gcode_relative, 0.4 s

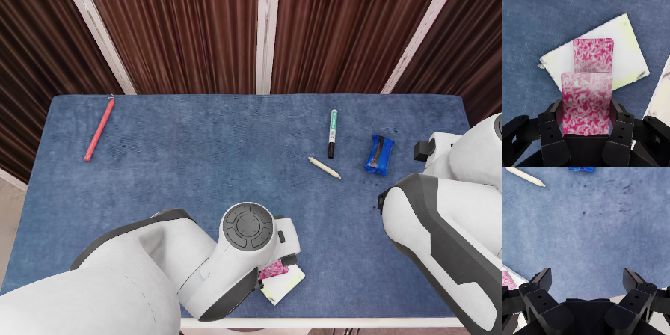R 382 -309 202, 0 0 -100, -18 -98 0, 85. L 313 1 78, 2 0 -100, -97 -26 -2, 53. Camera 181 -1 884, 40 0 -91, 1 -100 1

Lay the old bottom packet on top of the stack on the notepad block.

T2 G91 G1 X-0.2 Y-22.4 Z-14.9 A0.0 B0.0 C0.0 S13.5
